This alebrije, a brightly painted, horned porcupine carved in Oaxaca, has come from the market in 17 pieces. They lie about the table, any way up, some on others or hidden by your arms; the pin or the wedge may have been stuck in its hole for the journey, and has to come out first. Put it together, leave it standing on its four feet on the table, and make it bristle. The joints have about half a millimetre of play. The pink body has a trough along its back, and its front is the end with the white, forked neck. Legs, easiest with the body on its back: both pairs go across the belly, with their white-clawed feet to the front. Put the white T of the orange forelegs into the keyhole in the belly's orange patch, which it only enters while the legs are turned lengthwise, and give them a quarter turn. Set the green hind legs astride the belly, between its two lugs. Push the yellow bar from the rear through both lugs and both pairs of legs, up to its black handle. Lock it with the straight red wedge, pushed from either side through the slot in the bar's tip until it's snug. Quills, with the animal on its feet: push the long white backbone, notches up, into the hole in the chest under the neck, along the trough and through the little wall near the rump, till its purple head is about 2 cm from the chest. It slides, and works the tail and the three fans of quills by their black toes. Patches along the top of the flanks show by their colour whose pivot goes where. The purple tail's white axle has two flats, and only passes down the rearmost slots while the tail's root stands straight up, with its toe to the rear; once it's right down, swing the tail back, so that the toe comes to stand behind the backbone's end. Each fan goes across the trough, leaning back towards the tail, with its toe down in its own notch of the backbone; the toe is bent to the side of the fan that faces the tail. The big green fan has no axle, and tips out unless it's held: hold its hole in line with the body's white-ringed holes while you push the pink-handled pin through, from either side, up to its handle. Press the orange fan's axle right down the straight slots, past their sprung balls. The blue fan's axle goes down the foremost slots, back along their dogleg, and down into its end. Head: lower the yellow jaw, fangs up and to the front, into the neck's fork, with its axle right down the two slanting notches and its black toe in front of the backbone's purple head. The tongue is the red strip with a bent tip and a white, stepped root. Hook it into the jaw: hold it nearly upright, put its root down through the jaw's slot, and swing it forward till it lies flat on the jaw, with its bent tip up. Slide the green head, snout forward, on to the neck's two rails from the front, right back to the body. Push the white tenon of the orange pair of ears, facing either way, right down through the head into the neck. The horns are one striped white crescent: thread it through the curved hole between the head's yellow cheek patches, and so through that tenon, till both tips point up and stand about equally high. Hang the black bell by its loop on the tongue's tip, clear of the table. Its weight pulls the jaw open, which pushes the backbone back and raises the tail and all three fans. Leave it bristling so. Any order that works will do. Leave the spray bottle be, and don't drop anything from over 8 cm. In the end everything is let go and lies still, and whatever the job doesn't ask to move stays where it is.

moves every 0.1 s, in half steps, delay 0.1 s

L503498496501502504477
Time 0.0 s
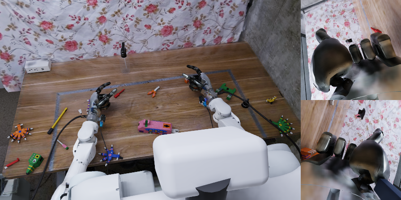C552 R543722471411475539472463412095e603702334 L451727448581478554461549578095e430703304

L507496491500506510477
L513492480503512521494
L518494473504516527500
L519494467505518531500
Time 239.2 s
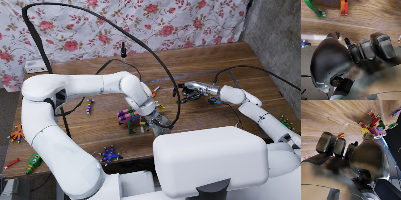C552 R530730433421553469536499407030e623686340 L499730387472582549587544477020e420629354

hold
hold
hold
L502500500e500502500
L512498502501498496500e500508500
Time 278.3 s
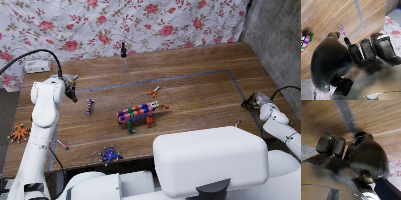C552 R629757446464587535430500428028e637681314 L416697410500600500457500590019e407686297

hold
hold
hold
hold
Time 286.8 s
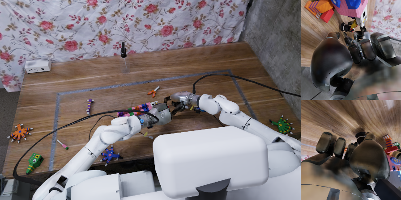C552 R521753431451586484533502406039e620689339 L512740413502582558581465547020e420696305

R525468508 L472466486497480491500
R541452512 L463456480498472490500
R554448517 L459462479498470488500
R560450515 L463472478496472487500
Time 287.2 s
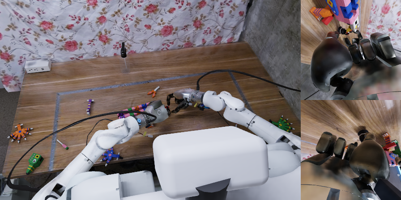C552 R526746432451586484533501406039e623686339 L506732411499582557571461558024e418697299

R555462513 L469482481495476491500
R543472511 L466478485498474490500
R535476508 L459472488496468485500
R524486504 L453472489494464485500
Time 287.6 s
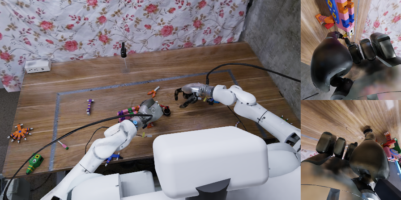C552 R536740434451586484533502406039e629681338 L499727409494583555555457571024e418698289

R512494504 L455474489496464485500
L455474491497464483500
L455478493495466483500
L454478497497464483500
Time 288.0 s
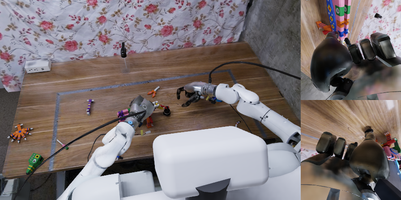C552 R538738435451586484533502406039e630680337 L489721408489586550531455584024e422700281

L454478499499464484500e545524469
L456482499497464483500
L451484503495464483500
L453482505497464481500
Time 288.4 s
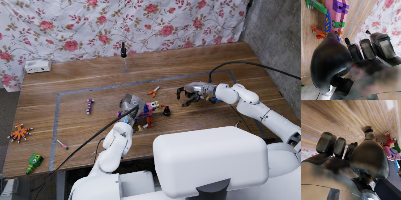C552 R538738435451586484533502406039e630680337 L479718408485588545505455589024e430705276

L452482509499464484500
L454488509497464483500
L456490511497464481500
L453490515499464482500
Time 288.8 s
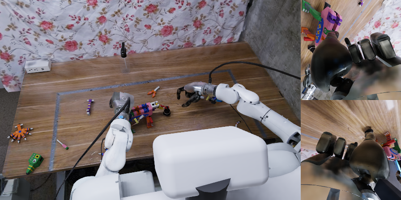C552 R538738435451586484533502406039e630680337 L468715410483591539477458588024e440709277

L453492517499464484500
L453494519499464484500
L454494521499466484500
L452496523499466484500
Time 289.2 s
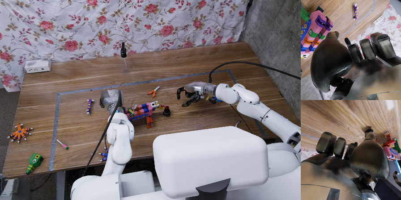C552 R538738435451586484533502406039e630680337 L458714412483593533452463579024e450712283

L450498525499464484500
L447500528499462484500
L449502530499464482500
L449504530499464482500e567494563
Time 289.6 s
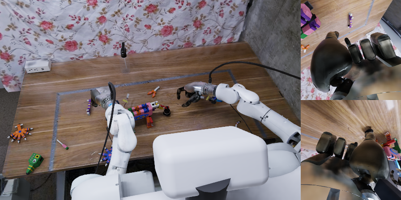C552 R538738435451586484533502406039e630680337 L447715417485595527430471565024e460713293

L446504532499464484500e573488566
L452512533497464481500
L450512535499464482500
L447512538499464484500
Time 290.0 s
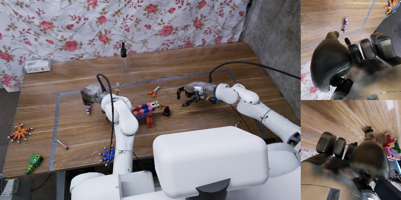C552 R538738435451586484533502406039e630680337 L437718422489597521413480546025e470710306

L446514538499464484500
L447516542499464484500
L451516541498466486500
L469508532500478490500
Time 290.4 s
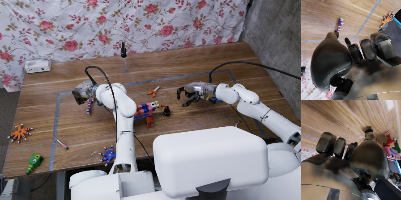C552 R538738435451586484533502406039e630680337 L425722429493598517403490523025e474704321

L475508529501484492500
L474512524501484492500
L477514521499484492500
L481508519499488494500e480478537
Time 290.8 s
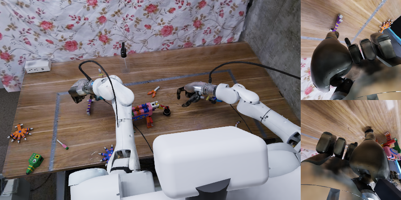C552 R538738435451586484533502406039e630680337 L420725433497599516401495511025e474699331

L483506516501490496500e477482531
L482500509500492500500
L487502508500494500500
L489504508500494498500
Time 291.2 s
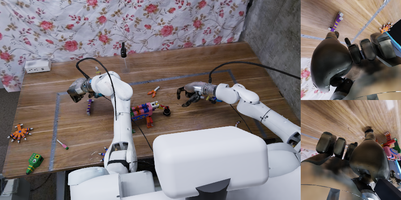C552 R538738435451586484533502406039e630680337 L418726436498599515400497505025e472695336

L489508508501494496500
L489508508501494496500
L491506507500494498500
L493504503
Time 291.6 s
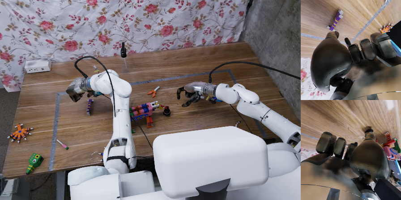C552 R538738435451586484533502406039e630680337 L416728438499599515400499502025e471693339

L498502502e489498504
Le490500502
L496498499
hold
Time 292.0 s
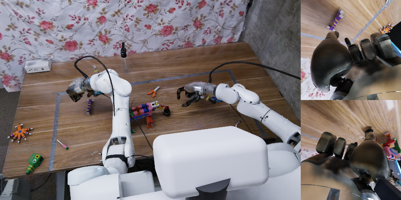C552 R538738435451586484533502406039e630680337 L416728438499599515400499501025e470692340

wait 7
L500514502
L499526504
L499552504
L501568506
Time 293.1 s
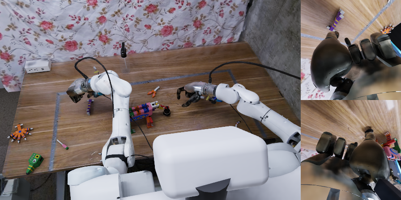C552 R538738435451586484533502406039e630680337 L415731439499599516400499500025e470692340

L502556502
L503550505
L501548508
L503550505e493494507
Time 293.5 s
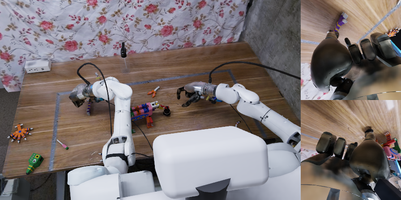C552 R538738435451586484533502406039e630680337 L415742441499599516400499500025e470691341

L502532502e493496505
L495520503
L497520506
L502526502
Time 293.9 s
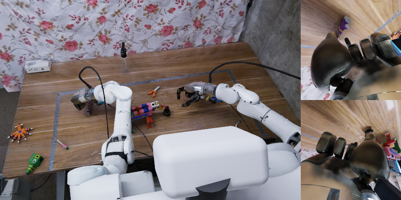C552 R538738435451586484533502406039e630680337 L415749441499599516400498500025e470690342

L504520503
L503514505
L503514505
L503514505
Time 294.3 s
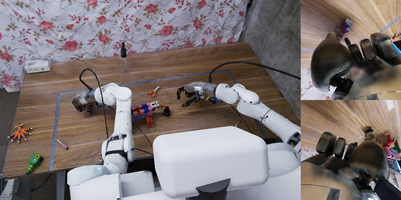C552 R538738435451586484533502406039e630680337 L415753442499599515400499500025e470689343

L504516503
L504512503
L504508503
L504504503502500498473
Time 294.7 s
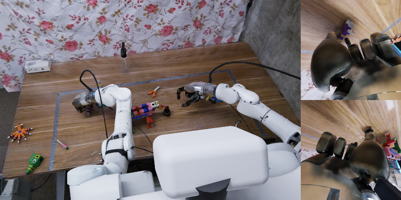C552 R538738435451586484533502406039e630680337 L415755442499599515400499500025e470688344

L506502503502500498473
L504502501500500500494
L504504501500500500494
L502504500500500498494e492502499
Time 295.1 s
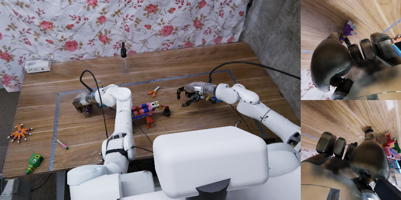C552 R538738435451586484533502406039e630680337 L415755442498599516400498500009e470688344

L502502500e492504499
hold
hold
hold
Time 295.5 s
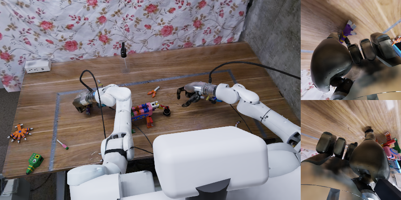C552 R538738435451586484533502406039e630680337 L415755442499599516400499500009e470688344

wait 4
L502494498
L504486499
L519474507501508504494
L534464513501514506494
L556476519501522506494
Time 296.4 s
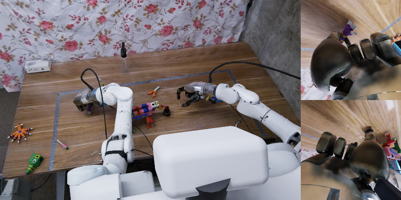C552 R538738435451586484533502406039e630680337 L418752443499599516400499503009e470690343

L565486522501524506494
L566494520501524504494
L568496521501524504494
L569494523503526507494
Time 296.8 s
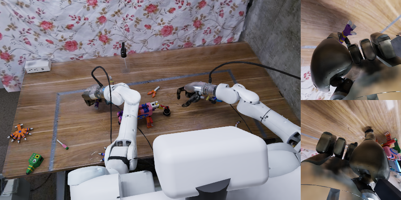C552 R538738435451586484533502406039e630680337 L430748448498598518402495519009e473693338

L574496522501526506494e497516481
L574496522501526506494e492514487
L563490524503526509494
L563490524503526509494
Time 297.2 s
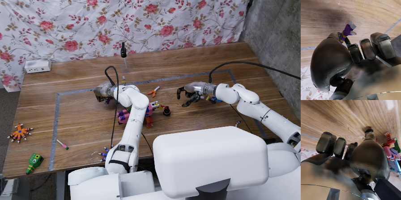C552 R538738435451586484533502406039e630680337 L445747452498598519407491536009e473696335

L565494522501526506494
L560498519501522506494
L548498518503518505494
L540498514501514504494e488502502
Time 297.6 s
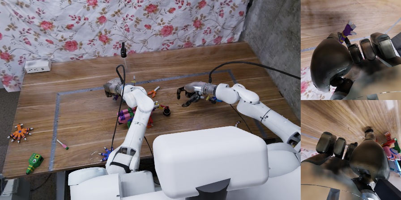C552 R538738435451586484533502406039e630680337 L456746457497598521415486550009e474697334

L525500508500508502494e485500506
L507498509501506504494
L505502509502506502494
L513508508502506502494
